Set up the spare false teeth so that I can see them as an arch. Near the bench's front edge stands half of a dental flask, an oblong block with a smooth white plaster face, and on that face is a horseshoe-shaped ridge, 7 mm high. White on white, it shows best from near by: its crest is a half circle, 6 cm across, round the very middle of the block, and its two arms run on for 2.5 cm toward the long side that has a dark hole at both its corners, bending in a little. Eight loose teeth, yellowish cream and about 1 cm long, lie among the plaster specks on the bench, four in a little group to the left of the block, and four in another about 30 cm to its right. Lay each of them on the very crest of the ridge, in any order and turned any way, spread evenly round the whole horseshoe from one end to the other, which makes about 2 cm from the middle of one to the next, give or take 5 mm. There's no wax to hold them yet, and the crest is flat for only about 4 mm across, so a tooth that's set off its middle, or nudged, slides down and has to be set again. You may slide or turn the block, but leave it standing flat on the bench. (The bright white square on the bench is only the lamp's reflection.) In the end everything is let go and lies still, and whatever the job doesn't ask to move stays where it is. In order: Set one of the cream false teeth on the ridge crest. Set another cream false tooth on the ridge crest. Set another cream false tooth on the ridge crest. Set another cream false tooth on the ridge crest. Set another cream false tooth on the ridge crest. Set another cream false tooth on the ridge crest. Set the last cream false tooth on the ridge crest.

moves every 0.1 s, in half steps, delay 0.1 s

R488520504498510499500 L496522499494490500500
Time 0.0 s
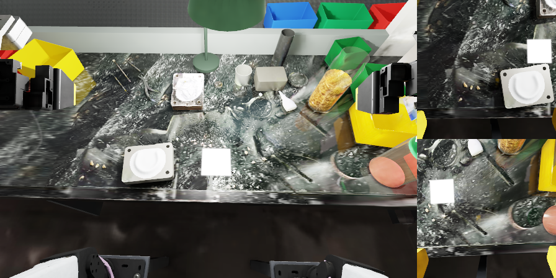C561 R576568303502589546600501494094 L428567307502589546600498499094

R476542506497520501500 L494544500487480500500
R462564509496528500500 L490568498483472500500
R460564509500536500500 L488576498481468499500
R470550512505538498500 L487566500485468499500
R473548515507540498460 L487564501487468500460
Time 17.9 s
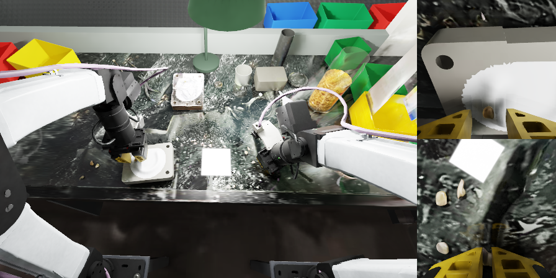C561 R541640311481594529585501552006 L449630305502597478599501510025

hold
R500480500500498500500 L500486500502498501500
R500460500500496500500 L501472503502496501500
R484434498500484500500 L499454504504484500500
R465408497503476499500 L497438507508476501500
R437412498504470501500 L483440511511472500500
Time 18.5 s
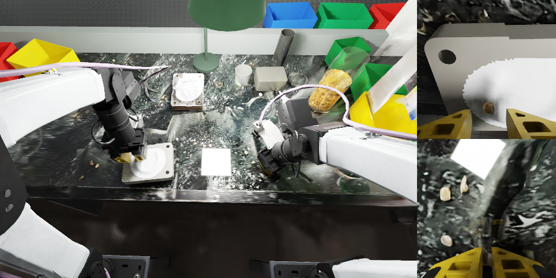C561 R541637310481594527585501553006 L449628305502597477599502513025

R416432485502468501500 L471446508513472500500
R409456474497470501500 L459458506511472500500
R438472479497480501500 L470466506508480501500
R439474486500484500500 L469474503508482501500
R431478489500486500500 L464476504510482502500
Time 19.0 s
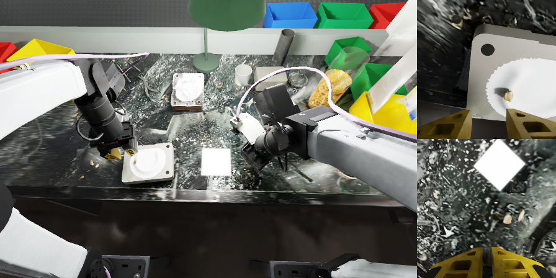C561 R526628308477594525574500568006 L444624306504598480596502529025

R410478490500482500500 L453478506512478502500
R432482494500486500500 L464480504513484500500
R436482495500488500500 L464486504512484502500
R432482494500488500500 L461488507512482502500
R414480491500484500500 L452490508514478503500
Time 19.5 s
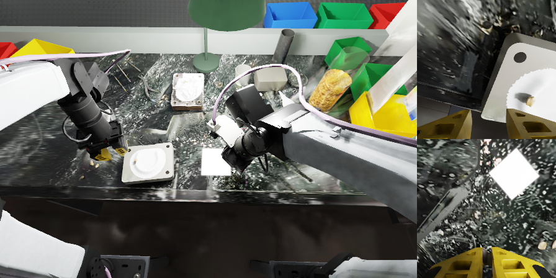C561 R513626306474594522566501575006 L437623305506598483592502539025

R433482492502486501500 L462488509514484503500
R434484492502488501500 L463488507513484505500
R433484492500486500500 L460488511513484505500
R411482492500482500500 L450490509513480505500
R430482493500486500500 L459488508512484507500
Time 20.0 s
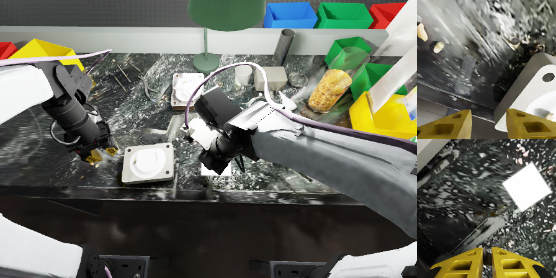C561 R498625304472594519557501582006 L430625306507599486586501550025

R433482490500486500500 L459490508512484507500
R432484487500486500500 L456490509512482507500
R415482487500482500500 L448492508514478507500
R432484487500486500500 L459490508512484507500
R434484488500486500500 L460496509512484509500
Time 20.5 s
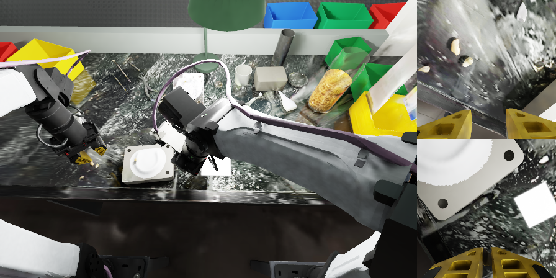C561 R483624302469594516547501588006 L422626306507599489579501561025

R432484487501484498500 L460500511512484509500
R416484485501480498500 L452506510512480509500
R433486485500484500500 L460502509510484508500
R442490485499484497500 L467508509510482508500
R450494485499484497500 L475516510510484508500
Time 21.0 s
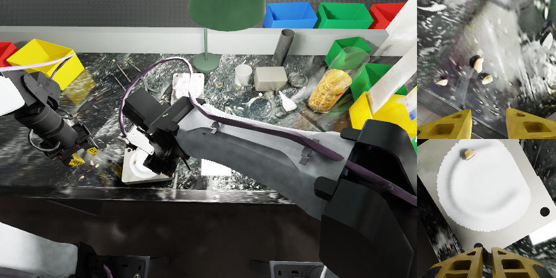C561 R468622300467594513539500592006 L416628306506600493573500569025

R443494487499482497500 L476520506508482507500
R447496482499482497500 L476516508507484509500
R461494485498484499500 L477510511508486507500
R473500488498484499500 L481510510506488507500
R481506489498486499500 L485512507506488507500
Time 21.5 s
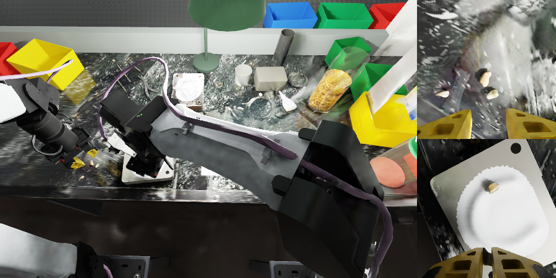C561 R460623299467594511533500595006 L413632306504600496566500575025

R481510489498486499500 L487512506504488506500
R479510488500484500500 L487510506504490506500
R474506488499484502500 L486508508504490506500
R472502489500484504500 L487510506504490506500
R471502491500486504500 L490510505504490506500
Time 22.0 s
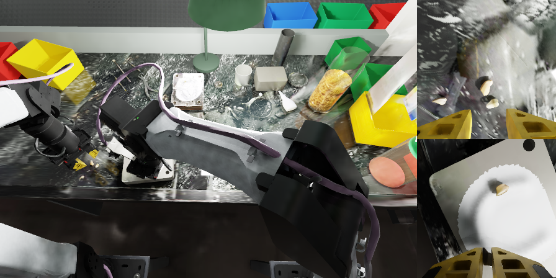C561 R459627299469595509528500596006 L413634307503600497562500578025

R475498493500488504500 L490506505502494505500
R477494493500490506500 L489502507502496505500
R479488494502490507500 L489500507502498505500
R481488495502492507500 L489498507502498505500
R482488496502492505500 L490498505502498505500
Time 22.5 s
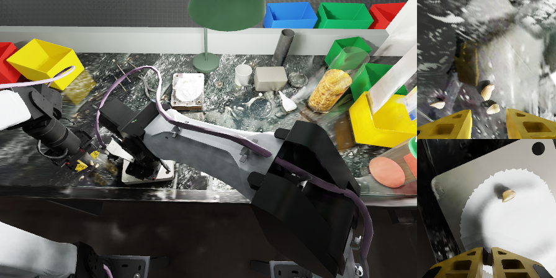C561 R457628298469595508526501597006 L413635306503600498560500580025

R483488494500492504500 L492498505
R485488494500494504500 L494498504
R489492496 L495498502
R497500497 L497498501
hold
